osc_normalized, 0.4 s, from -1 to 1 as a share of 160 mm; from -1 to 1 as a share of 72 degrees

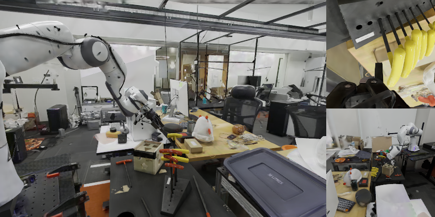R 764 289 208, 56 -26 -78, 64 74 21, 53. Camera 168 -567 562, 56 80 -20, 82 -58 0

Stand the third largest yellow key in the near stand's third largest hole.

[0.141, -0.073, -0.192, 0.009, 0.015, 0.000, -0.22]
